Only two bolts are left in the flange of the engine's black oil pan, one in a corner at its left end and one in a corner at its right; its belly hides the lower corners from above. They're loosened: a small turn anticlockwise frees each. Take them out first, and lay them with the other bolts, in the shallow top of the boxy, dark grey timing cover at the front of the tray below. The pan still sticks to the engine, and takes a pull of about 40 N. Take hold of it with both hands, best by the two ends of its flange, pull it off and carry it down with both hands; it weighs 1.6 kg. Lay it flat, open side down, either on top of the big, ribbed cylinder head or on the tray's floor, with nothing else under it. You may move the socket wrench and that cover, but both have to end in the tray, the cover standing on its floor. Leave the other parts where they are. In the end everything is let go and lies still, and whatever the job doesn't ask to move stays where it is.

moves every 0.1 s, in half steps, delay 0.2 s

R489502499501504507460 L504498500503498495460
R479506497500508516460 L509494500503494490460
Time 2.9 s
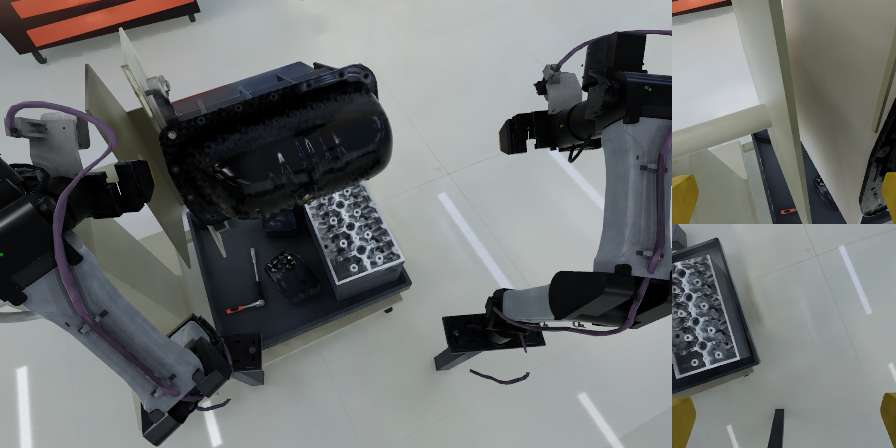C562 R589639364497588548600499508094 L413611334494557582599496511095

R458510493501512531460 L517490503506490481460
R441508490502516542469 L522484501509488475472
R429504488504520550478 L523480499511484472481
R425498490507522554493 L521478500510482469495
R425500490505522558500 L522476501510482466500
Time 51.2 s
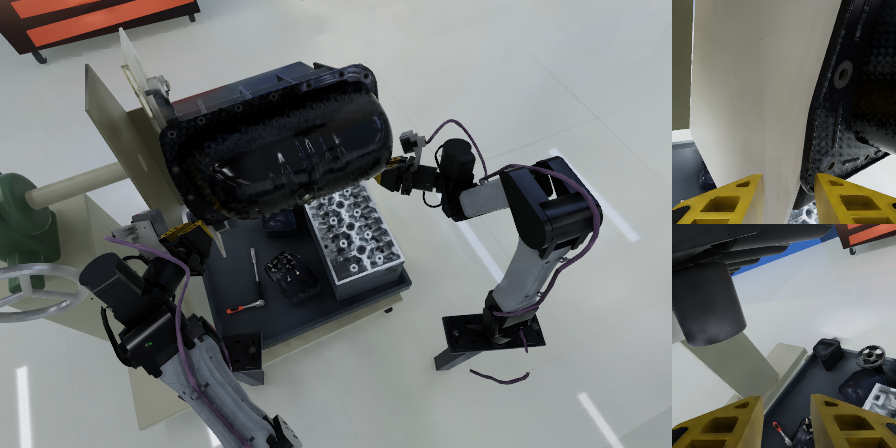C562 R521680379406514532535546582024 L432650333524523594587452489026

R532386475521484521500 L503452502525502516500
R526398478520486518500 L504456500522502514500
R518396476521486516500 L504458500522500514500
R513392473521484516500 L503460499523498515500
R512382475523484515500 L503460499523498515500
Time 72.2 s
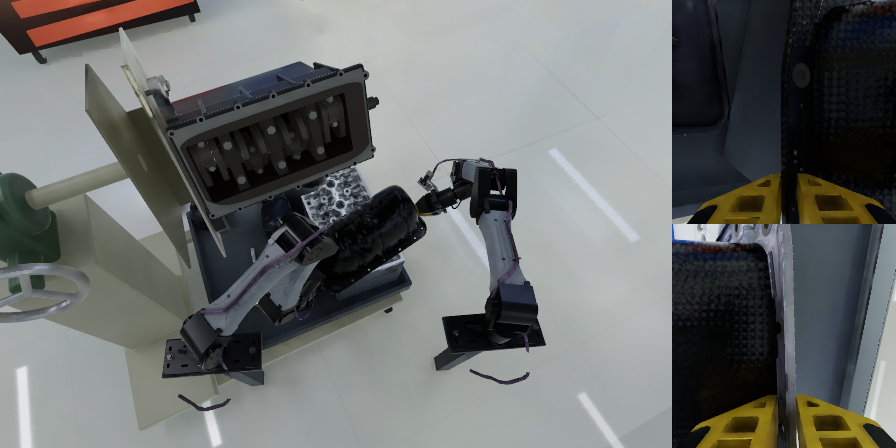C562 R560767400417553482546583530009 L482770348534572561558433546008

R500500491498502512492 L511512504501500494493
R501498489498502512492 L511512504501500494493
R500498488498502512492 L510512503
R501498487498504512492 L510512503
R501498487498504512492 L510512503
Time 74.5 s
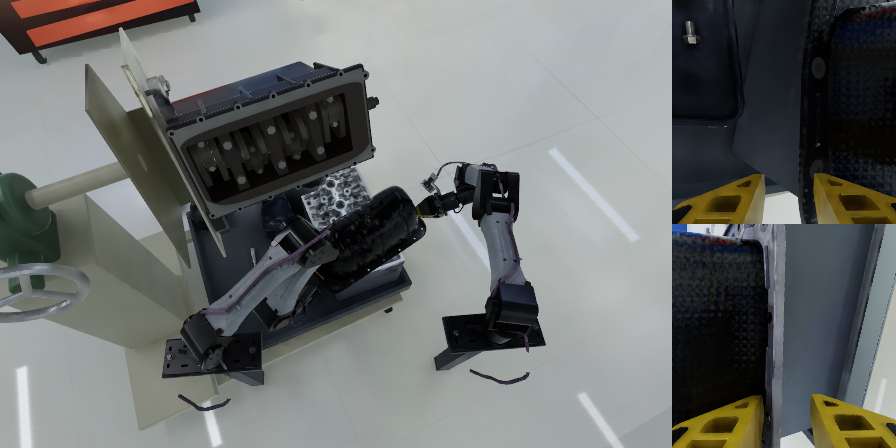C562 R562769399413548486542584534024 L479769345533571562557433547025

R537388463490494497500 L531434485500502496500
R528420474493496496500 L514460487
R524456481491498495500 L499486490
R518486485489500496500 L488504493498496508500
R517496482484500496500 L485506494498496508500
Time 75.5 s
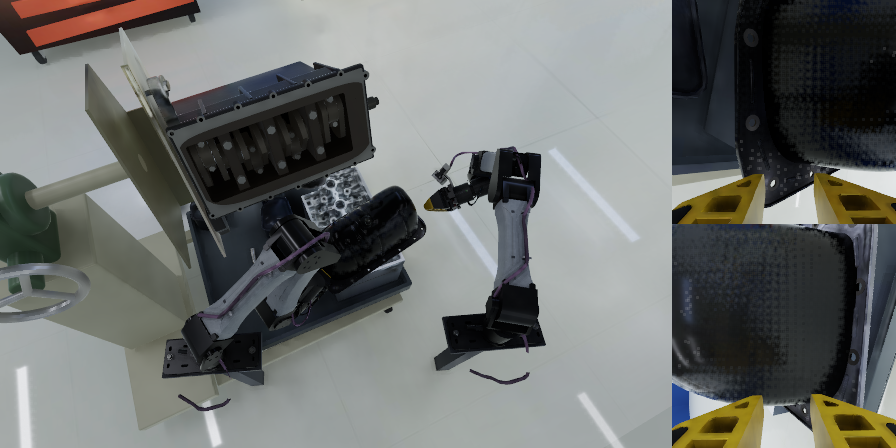C562 R567752395413547484539585536024 L485758342538569561554430546025

R517498486484502496500 L494498499
R517498486484502496500 L494498499
R517498486484502496500 L494498499
R517500486484502496500 L497498498
R516500484484504496500
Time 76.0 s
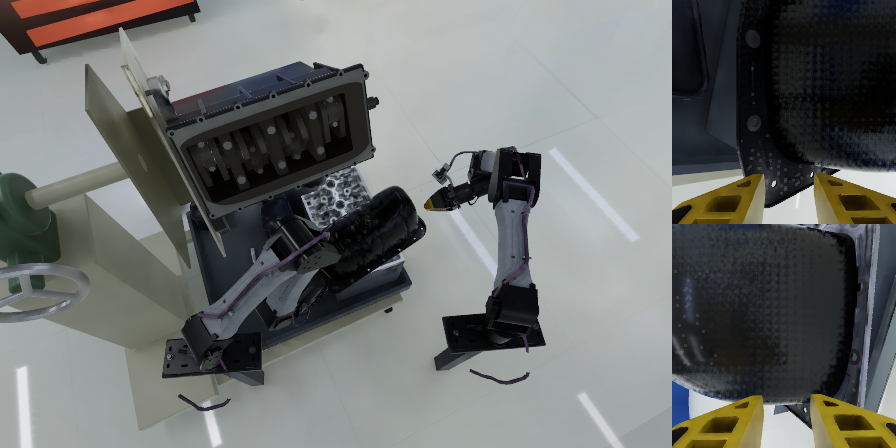C562 R567751395413547484539585536024 L484758342537570562555430546025

R516500484484504496500
R516502484484504496500
R517500489487504495500
R517500489487504495500
R517500489487504495500
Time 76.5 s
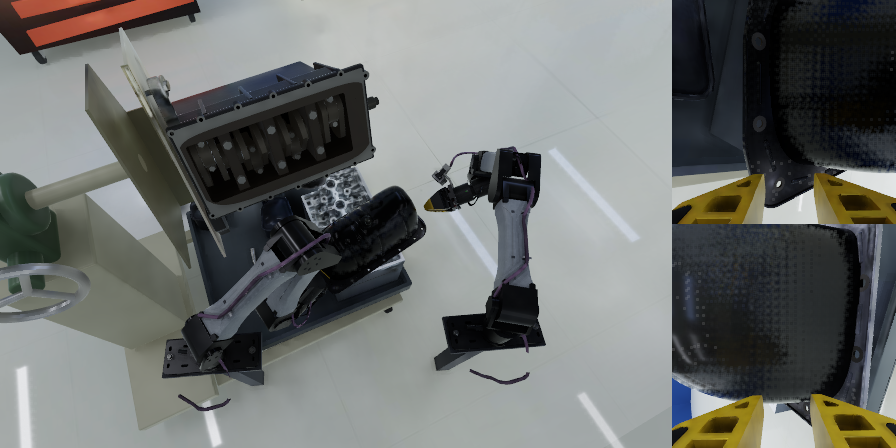C562 R567752394413546483539585535024 L484758342535570562555431546025

R517500489487504495500
R517498491487504495500
R517498491487504495500
R514498492489504496500
R512498491488502498500
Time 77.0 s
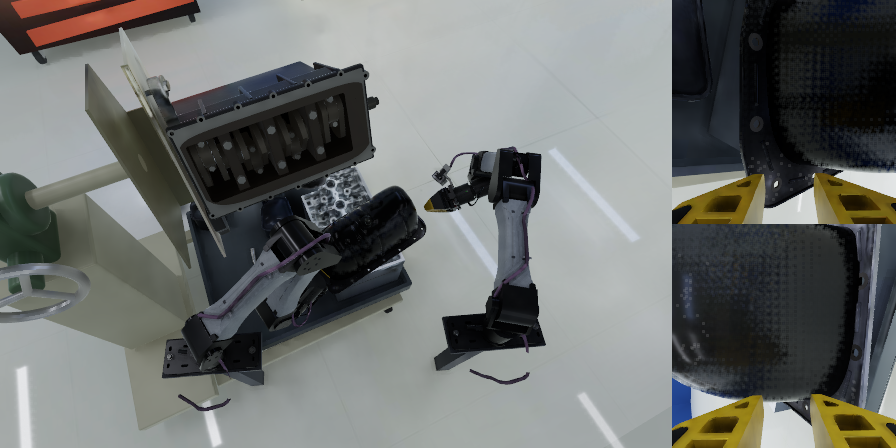C562 R567752394413547483539585535024 L484757342536570562555431546025

R511496492489502496500
R511496492489502496500
R511498492489502496500
R511496492488502498500
R511496492488504498500
R511496492488504498500
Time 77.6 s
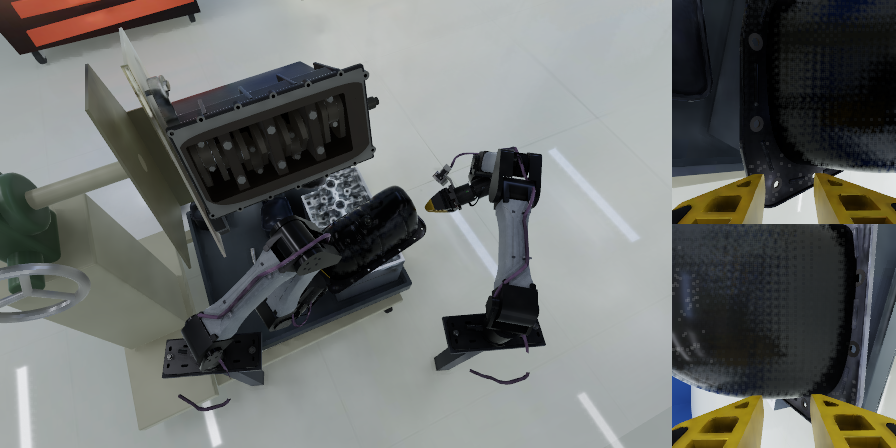C562 R567752394413547483539585535024 L484757342536570562555431546025

R509498491488504498500
R509498491488504498500
R509498491488502498500
R509498491488502498500
R509498491488504498500
R509498491488504498500
R509498491488504498500
R509498491488502498500
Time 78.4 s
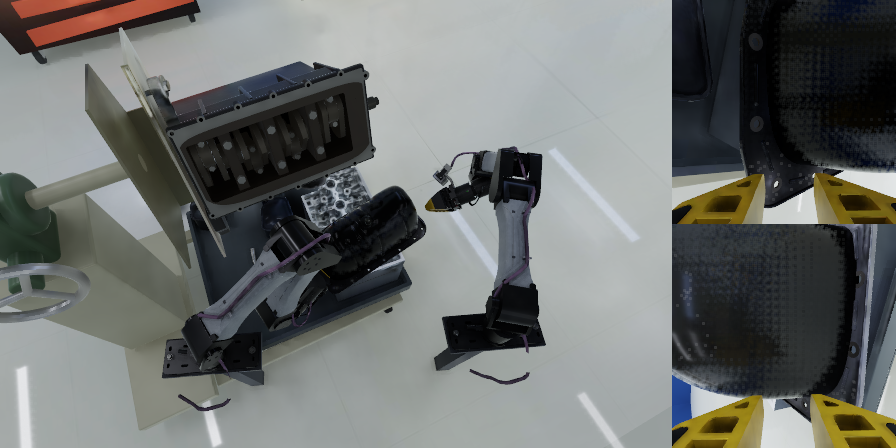C562 R567752394413547483539585535024 L484757342536570562555431546025

done
